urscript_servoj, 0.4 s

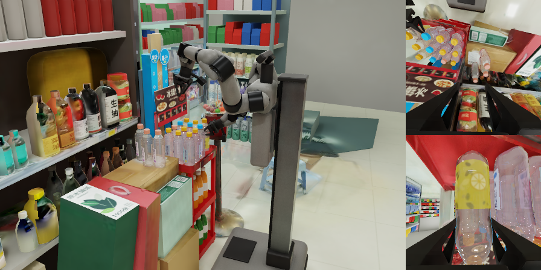R joints -67 67 -115 -115 -109 30 -34, 377 -186 133, 84 15 -52, -17 98 1, 56. L joints 8 133 69 -122 38 -45 -79, 381 117 438, 25 2 -97, -8 100 0, 51. Camera -345 1682 846, 34 -88 -34, -93 -36 0
servoj([-1.1679, 1.1643, -2.0083, -2.0017, -1.9053, 0.5167, -0.5909]) # right
rq_move(97) # right
servoj([0.1480, 2.3222, 1.2017, -2.1309, 0.6615, -0.7797, -1.3786]) # left
rq_move(110) # left

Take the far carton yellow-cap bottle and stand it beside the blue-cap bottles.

servoj([-1.1219, 1.1526, -2.0105, -1.9761, -1.9259, 0.5307, -0.6066]) # right
rq_move(50) # right
servoj([0.1452, 2.3226, 1.2037, -2.1338, 0.6546, -0.7845, -1.3748]) # left
rq_move(108) # left
